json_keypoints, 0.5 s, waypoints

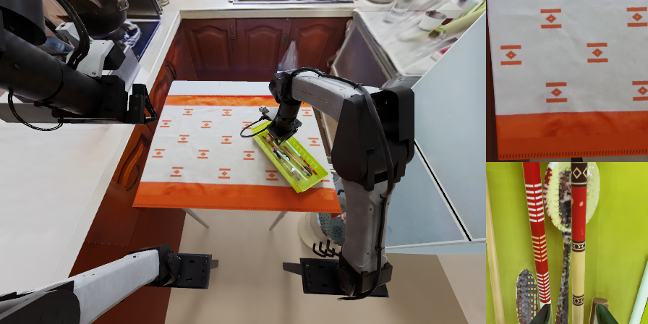R 417 -90 42, -1 0 -100, 62 -79 -1, 21. L 275 271 310, 46 -1 -89, -1 -100 1, 98. Camera 31 26 558, 49 3 -87, 4 -100 -2
{"right": {"points": [419.0, -89.5, 161.5, 404.7, -73.6, 41.7, 429.9, -105.6, 41.3]}, "left": {"points": [219.3, 272.4, 416.8, 274.4, 212.3, 310.7, 275.0, 330.5, 310.0]}}

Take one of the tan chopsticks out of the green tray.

{"right": {"points": [419.8, -92.2, 142.2, 404.8, -77.4, 22.3, 430.3, -109.6, 22.1]}}
